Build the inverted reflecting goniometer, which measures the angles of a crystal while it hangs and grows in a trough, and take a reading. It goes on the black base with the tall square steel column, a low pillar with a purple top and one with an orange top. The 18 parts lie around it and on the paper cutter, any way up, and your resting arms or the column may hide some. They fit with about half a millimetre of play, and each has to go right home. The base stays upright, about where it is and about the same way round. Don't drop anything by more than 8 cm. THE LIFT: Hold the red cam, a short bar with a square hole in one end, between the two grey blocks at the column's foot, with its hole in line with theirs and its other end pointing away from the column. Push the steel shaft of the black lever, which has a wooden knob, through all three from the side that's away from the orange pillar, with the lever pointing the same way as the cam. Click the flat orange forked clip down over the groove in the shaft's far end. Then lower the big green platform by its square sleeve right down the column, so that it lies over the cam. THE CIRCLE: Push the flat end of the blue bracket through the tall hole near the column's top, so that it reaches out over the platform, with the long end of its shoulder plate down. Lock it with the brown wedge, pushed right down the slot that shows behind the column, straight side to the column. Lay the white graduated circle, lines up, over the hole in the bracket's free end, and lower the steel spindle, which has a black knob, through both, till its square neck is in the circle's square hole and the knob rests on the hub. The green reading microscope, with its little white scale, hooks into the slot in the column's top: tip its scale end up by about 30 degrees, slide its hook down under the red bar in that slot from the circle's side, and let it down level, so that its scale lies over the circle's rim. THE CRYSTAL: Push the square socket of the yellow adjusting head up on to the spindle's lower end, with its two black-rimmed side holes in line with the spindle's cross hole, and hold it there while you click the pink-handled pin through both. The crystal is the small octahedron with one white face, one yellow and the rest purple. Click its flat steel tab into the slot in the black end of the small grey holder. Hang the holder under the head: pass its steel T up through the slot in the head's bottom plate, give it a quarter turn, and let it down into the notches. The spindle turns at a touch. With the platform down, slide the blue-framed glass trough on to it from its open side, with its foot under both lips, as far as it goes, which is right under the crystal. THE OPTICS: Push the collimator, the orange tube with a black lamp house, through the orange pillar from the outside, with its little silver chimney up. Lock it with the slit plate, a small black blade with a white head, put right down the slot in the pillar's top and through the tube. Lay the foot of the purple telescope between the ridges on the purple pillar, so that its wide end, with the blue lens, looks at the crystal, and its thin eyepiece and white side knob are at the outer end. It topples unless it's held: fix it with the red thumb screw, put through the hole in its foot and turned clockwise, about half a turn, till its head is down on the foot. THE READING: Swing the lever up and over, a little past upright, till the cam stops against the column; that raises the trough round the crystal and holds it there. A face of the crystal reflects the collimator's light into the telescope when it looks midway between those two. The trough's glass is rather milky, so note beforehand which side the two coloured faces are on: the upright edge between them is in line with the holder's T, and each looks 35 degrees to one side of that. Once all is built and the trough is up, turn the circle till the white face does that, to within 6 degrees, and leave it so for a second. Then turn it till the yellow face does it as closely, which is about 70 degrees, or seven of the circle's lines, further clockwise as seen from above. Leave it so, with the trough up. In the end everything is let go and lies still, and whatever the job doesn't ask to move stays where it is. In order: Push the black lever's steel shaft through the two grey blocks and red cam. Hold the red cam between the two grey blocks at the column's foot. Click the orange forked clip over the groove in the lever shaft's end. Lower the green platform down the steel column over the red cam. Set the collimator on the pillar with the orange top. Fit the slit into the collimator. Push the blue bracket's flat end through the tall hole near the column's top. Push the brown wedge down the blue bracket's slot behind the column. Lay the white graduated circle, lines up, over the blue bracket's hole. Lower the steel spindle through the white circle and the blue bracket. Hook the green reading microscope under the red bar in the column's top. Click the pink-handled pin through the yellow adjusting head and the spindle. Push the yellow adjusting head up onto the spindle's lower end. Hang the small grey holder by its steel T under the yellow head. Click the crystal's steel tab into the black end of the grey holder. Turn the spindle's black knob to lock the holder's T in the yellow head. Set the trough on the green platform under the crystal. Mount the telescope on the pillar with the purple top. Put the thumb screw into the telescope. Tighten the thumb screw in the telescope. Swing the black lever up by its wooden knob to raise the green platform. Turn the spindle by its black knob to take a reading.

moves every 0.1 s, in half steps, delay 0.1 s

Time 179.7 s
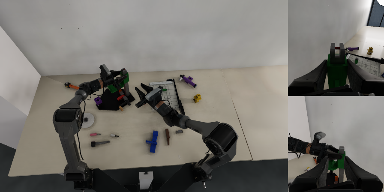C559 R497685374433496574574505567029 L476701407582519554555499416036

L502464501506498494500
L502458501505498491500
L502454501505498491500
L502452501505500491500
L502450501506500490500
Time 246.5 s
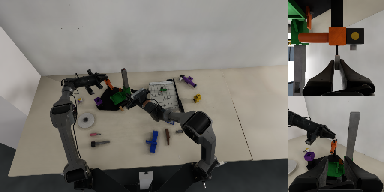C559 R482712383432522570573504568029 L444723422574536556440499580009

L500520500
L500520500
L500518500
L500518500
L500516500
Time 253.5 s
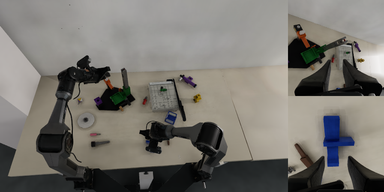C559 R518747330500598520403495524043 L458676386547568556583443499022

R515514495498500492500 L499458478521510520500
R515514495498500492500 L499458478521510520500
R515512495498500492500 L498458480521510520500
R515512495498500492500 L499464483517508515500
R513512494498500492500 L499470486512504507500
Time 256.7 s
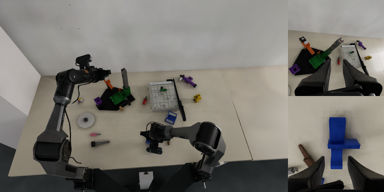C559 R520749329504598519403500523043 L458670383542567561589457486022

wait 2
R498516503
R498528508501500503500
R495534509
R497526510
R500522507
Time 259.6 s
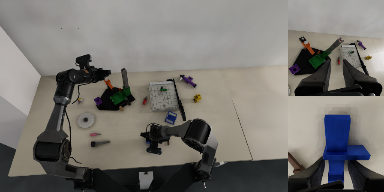C559 R520759331504598519403499522044 L458670383542567561589457486022

R503500499
R503500499
hold
hold
hold
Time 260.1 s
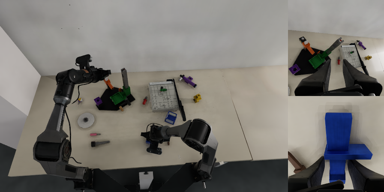C559 R520759332504598520403499523044 L458670383542567561589457486022

R499500497
hold
R498500499
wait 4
R498498499498500499460
R498498499498500499460
R498500499498500499471
R498500499499500502476
R497500501499500502475
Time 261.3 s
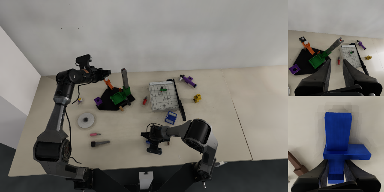C559 R520759332504598520403499522026 L458670383542567561589457486022

R497500501499500502475
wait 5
R499476497
R498454499
R484444504500512507490
R467438515502524515490
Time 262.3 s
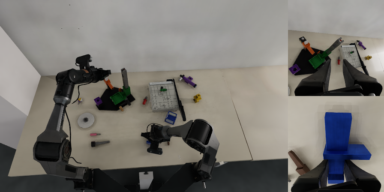C559 R521756331504598518403500523026 L458670383542567561589457486022

R449450523504534524490
R442460526506540529490
R439470526505544531490
R437474530504546533490
R434474532503546534490
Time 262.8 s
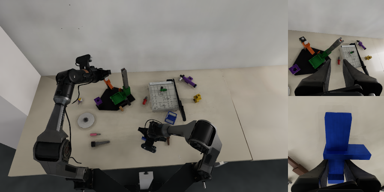C559 R514751333496598520410488542026 L458670383542567561589457486022

R435476533500546535490
R436478532500544535490
R435476533500544535490
R434474535498544534490
R436472536497546536490
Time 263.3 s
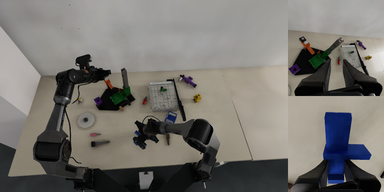C559 R503750337482596522432472568026 L458670383542567561589457486022

R436470536497544536490
R436468536496544537490
R437466539496544537490
R436462540496544537490
R436460540495544539490
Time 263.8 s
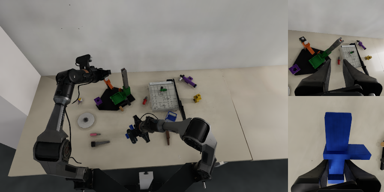C559 R494748342471592525461465585026 L458670383542567561589457486022

R437460541493542538490
R437458541492542540490
R439456543492542540490
R439454543491542541490
R441450544491540541490
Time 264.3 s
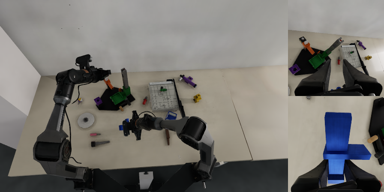C559 R485746347460587528493466594026 L458670383542567561589457486022

R441448544491540541490
R442446545491540541490
R442446545490540543490
R444444546490538543490
R446442547490538543490
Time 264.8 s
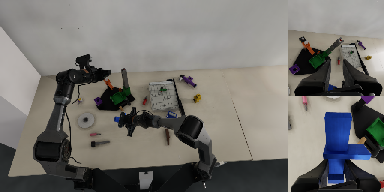C559 R477743352451581533524476594026 L458670383542567561589457486022

R448438548489538545490
R448436548489536545490
R450436547489536545490
R452434548488534547490
R454432549488534547490
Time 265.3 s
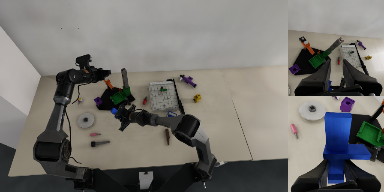C559 R469739357442572538549494587026 L458670383542567561589457486022

R455430550487534548490
R457428551487532548490
R460426551487530548490
R461424549489528549490
R462422547489526549490
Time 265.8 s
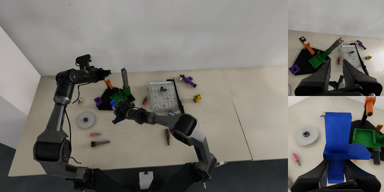C559 R464734363437564544567516573026 L458670383542567561589457486022

R462422547489524549490
R463420545489524549490
R466418545489524549490
R469418544489524549490
R469416544488524551490
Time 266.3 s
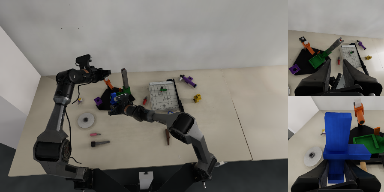C559 R458728370430552549571545554026 L458670383542567561589457486022

R472414546487524553490
R475412545487522553490
R477412545487522553490
R477410545488522554490
R478410543488520554490
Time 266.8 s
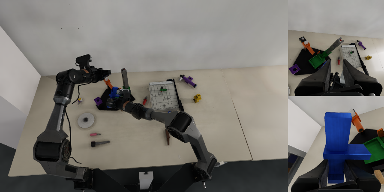C559 R454722377427540555563569534026 L458670383542567561589457486022

R483410543488520554490
R486408543488518554490
R488406542487518555490
R489406540487516555490
R492406540489516557490
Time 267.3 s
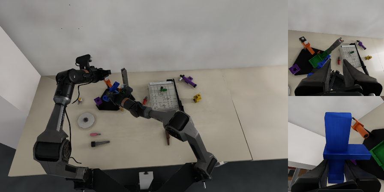C559 R451715384426527561544589514026 L458670383542567561589457486022

R495406539489514557490
R498406538489514557490
R499408537489512557490
R500410538491512558490
R499428528496508545490
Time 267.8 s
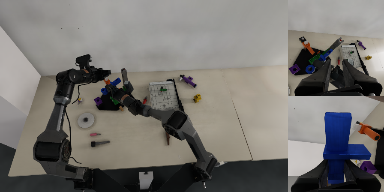C559 R450709389426515566519598499026 L458670383542567561589457486022

R500442519502506532490
R502454513505504522490
R500456512506502520490
R499458509507502519490
R499460509507502519490
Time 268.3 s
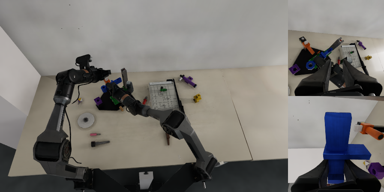C559 R450710392428509569506600493026 L458670383542567561589457486022

R500454507510500515490
R500450507510500515490
R500446504511500513490
R500446504512500512490
R498446503510500511490
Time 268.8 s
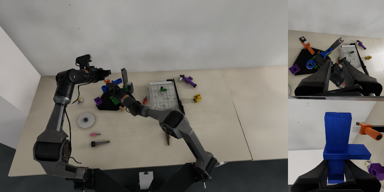C559 R450710393428507569503600492026 L458670383542567561589457486022

R498448503511500509490
R498448503511500509490
R498448503511500509490
R498448503511500509490
R498448503511500509490
R499450502509500508490
R499458502508500507490
R500468500506498506490
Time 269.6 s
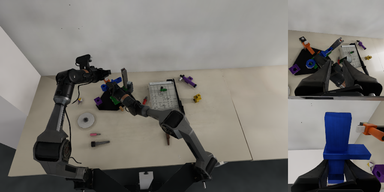C559 R450708393428504569501600495026 L458670383542567561589457486022

R500472500504498505490
R500474500
R500476500
R500476500
R500476500
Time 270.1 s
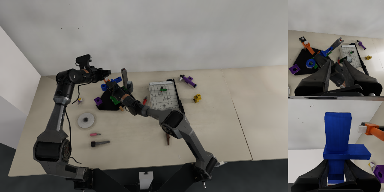C559 R450707393428503569500600495026 L458670383542567561589457486022

R500478500
R501484498
R501490498
hold
hold
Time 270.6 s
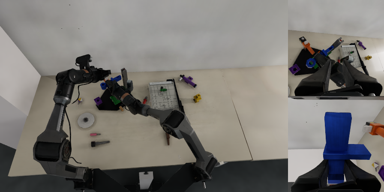C559 R450704393428501569498600497026 L458670383542567561589457486022

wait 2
R502500501502500497490
R505496503505500496490
R509498505503500495490
R512500507
R509504505
R506510501
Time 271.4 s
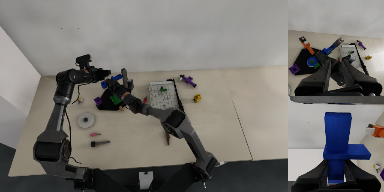C559 R451702394428500569499600499026 L458670383542567561589457486022

R503514499
R501514498
R501514498
R501514498
R501514498
R501514498
R501514498
R501512498
R500508500
R500506500
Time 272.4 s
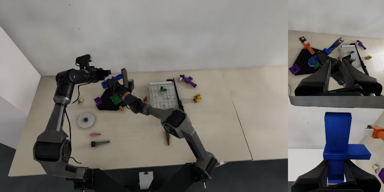C559 R452703394428501569500600499026 L458670383542567561589457486022

R500504500
R500504500
R500504500
R500504500
R500504500
R500504500
hold
R505502503
R509502508
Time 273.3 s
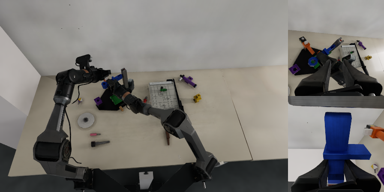C559 R452703394427501569500600498026 L458670383542567561589457486022

R509500508
R511498509
R512498507
R512498507
R509498505
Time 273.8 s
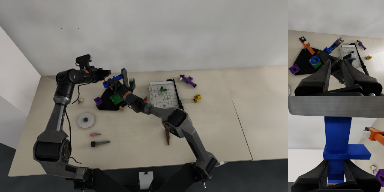C559 R454704396427502569501600498026 L458670383542567561589457486022

R505498503
R502498504
R502498504
R502498504
R502498504
R502498504
R502498504
R502498504
R502500504
R503500502
R502500504
hold
